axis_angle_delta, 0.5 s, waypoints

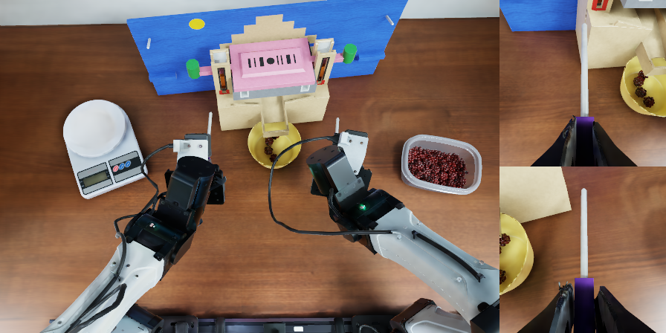R 324 -129 101, 68 -9 -73, -17 -99 -3, 14. L 312 132 139, 76 -11 -64, -4 -99 12, 14. Camera 29 38 895, 35 1 -94, -1 -100 -1

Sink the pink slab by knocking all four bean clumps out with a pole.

right position: 2.3 -3.0 -5.5; rotation: -0.11 -0.10 -0.99 44.4; gripper: 0.0
left position: -1.3 3.0 -5.9; rotation: 0.08 0.09 -0.99 49.0; gripper: 0.0
